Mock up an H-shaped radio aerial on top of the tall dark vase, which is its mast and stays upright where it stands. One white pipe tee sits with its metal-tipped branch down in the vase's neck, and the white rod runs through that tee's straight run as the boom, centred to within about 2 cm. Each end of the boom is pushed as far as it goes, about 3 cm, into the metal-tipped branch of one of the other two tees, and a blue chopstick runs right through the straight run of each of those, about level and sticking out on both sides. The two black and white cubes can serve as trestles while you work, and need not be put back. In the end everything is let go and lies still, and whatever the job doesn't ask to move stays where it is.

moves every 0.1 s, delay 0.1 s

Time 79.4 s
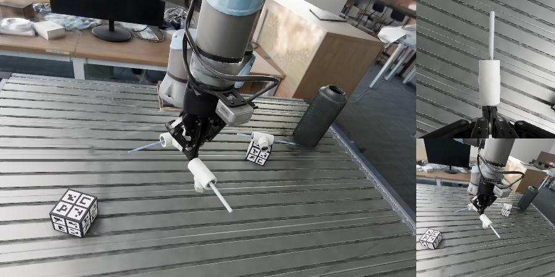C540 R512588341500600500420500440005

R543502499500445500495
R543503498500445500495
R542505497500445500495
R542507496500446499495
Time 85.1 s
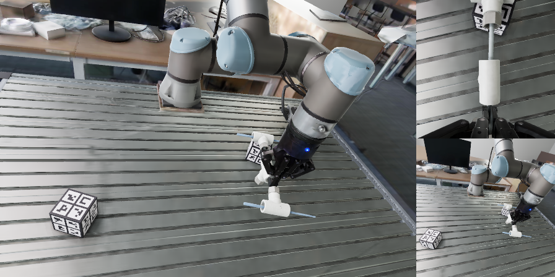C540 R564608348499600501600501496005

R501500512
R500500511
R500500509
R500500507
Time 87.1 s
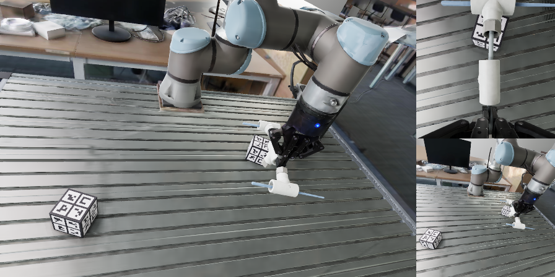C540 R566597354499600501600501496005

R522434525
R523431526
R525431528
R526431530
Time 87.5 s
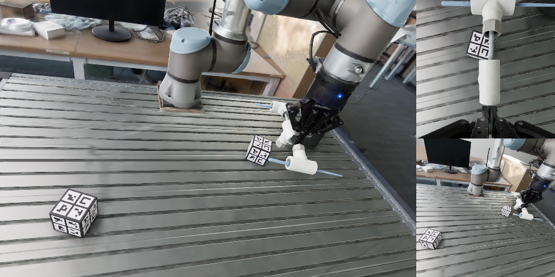C540 R572580360499600501600501496005

R529435534
R532438537
R537446543
R541453547
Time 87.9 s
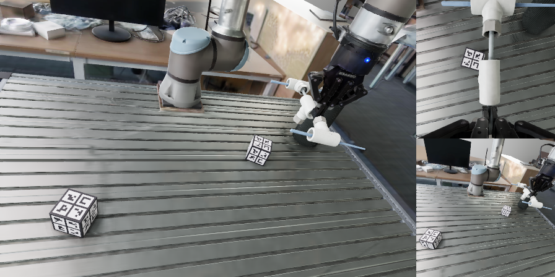C540 R579565368499600501600501496005

R545466552
R548477555
R549486557
R551492559
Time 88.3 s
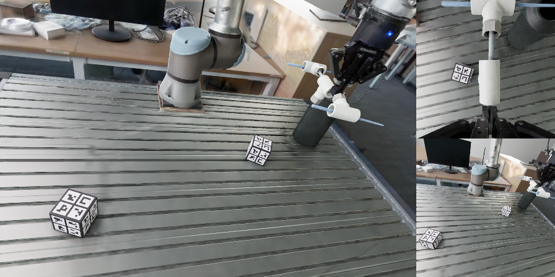C540 R588556378499600501600501496005

R551497559
R550498558
R547499554
R544500551
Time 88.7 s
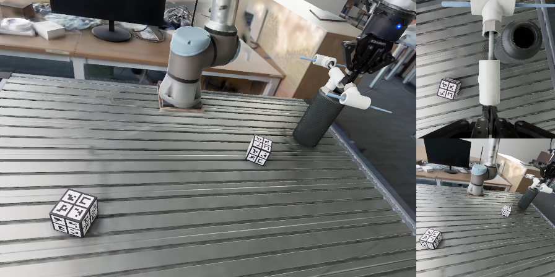C540 R603554393499600500600501496005

R539500545
R535500539
R529500532
R524500526
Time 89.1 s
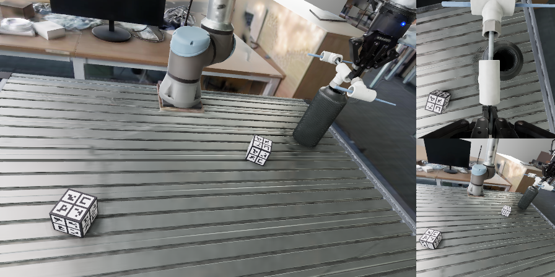C540 R613554404499600501600501496005

R518500520
R514500515
R510500510
R508500507
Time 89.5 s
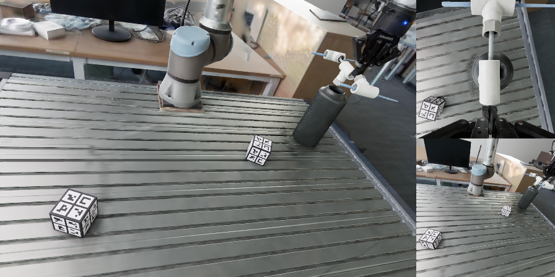C540 R617554409499600501600501496005

R506500505
R504500503
R503500502
R502500501
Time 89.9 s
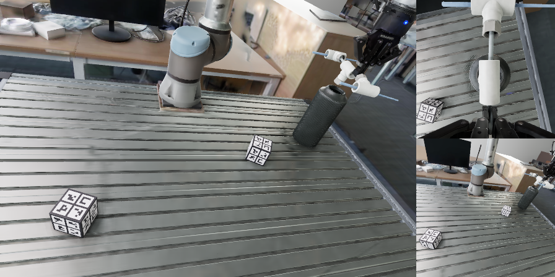C540 R619554411499600501600501496005

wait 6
R501504500
R503509501
R503516502
R503523503
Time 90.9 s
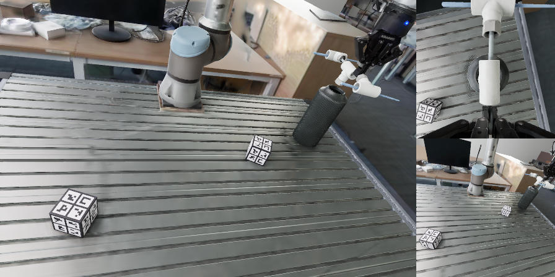C540 R620555411500600500600500496005

R502528503
R501531502
R499529501
R499526501
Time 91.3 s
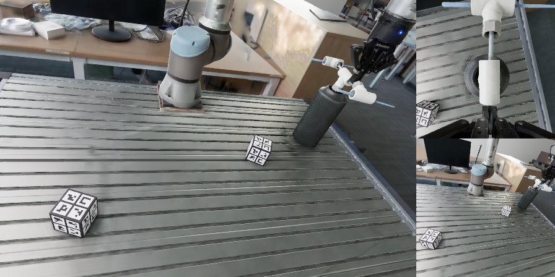C540 R620561412500600500600500496005

R498521501
R498516501
R498512501
R499509500
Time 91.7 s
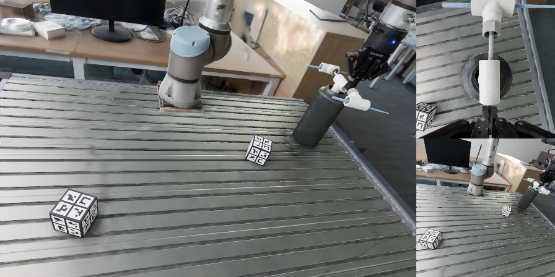C540 R620566412500600500600500496005

R499507500
R499505500
R499504500
R499503500
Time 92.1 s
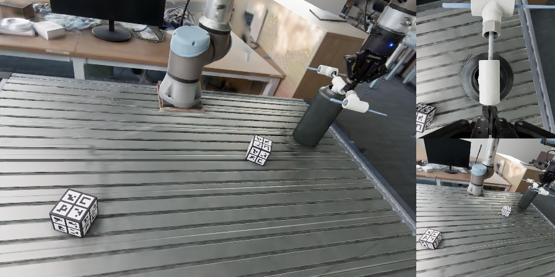C540 R620567412500600500600500496005

R499502500
hold
hold
R499500500501500500514
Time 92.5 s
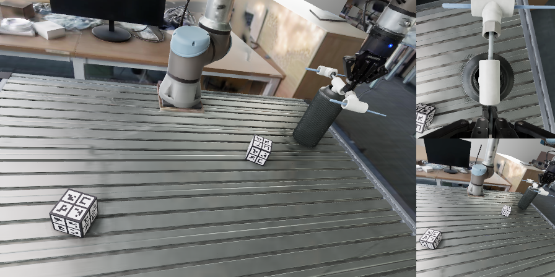C540 R620568412499600501600501496005

R500499500500500500513
R500493500500500500513
R500486501500500500513
R500473499
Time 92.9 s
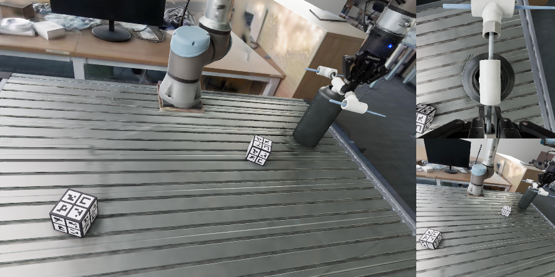C540 R620568412499600501600501496016

R500461497
R500448491500500499540
R500439486500500499540
R500438483499500499540
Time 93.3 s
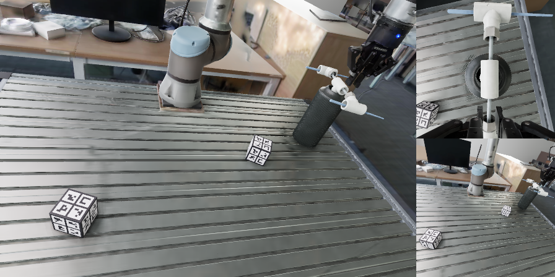C540 R620560411499600501600501496018

R500439481499500500540
R500449483499500500540
R500458485499500500540
R500469489500500500528
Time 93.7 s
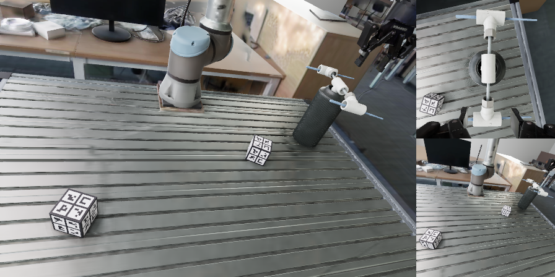C540 R620546407500600501600500496058

R500477491500500500528
R500484494500500500516
R500488495
R500492497
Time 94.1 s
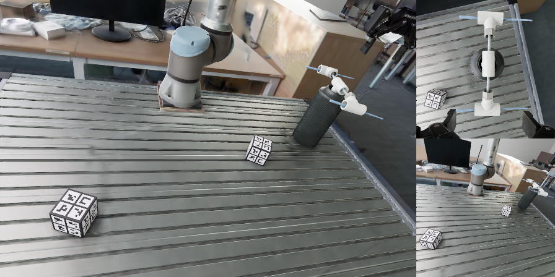C540 R620540404500600501600500496085

R500494498
R500496499
R501498499
hold
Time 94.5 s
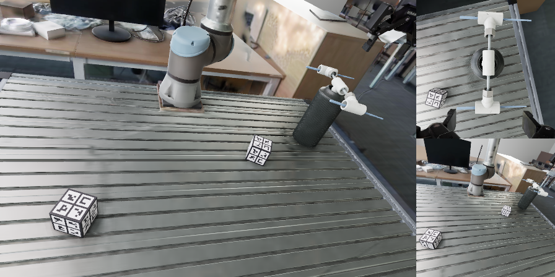C540 R620538404500600501600500496085

hold
hold
hold
hold
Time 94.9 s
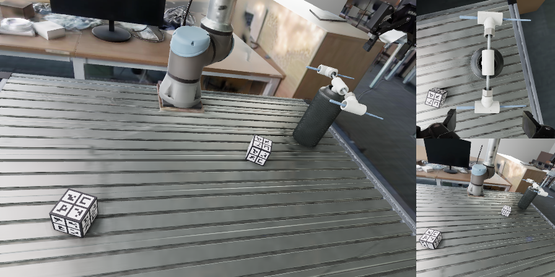C540 R620538404500600501600500496085

hold
hold
hold
hold
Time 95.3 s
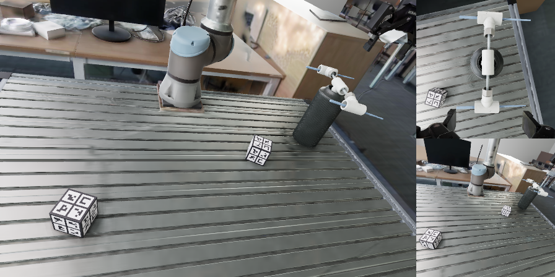C540 R620538404500600500600500496085

hold
hold
hold
hold
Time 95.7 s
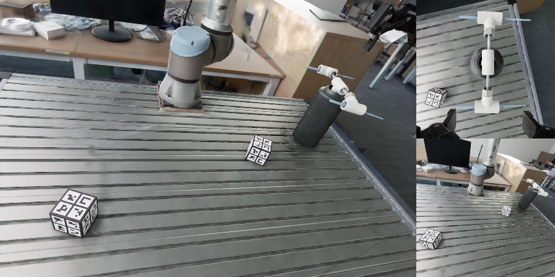C540 R620538404500600500600500496085

done
